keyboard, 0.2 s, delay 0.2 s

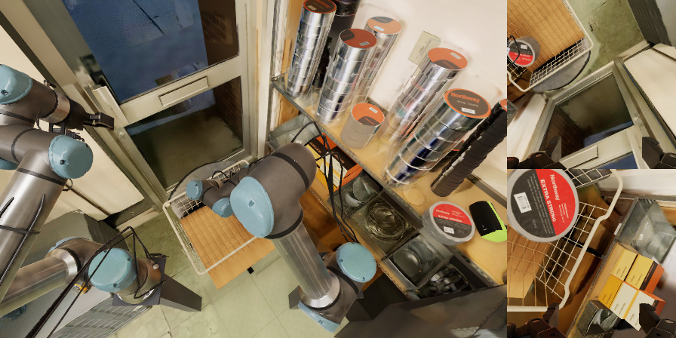R -33 1033 553, 59 71 39, 27 -63 73, 87. L -479 584 526, -3 89 45, -100 -2 -3, 88. Camera 889, 0 84 54, 100 0 0

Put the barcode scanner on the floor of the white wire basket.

R> d34 r25 s10 k5 q6
